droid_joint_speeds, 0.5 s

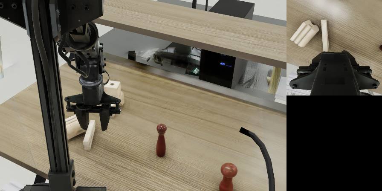R joints 28 0 39 -1 50 4, 219 115 64, 2 -1 -100, 40 -91 1, 27. Camera -230 -240 502, 73 41 -56, 49 -87 0

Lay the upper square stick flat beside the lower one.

[0.08, 0.08, -0.01, 0.01, -0.05, 0.07, 0.47]
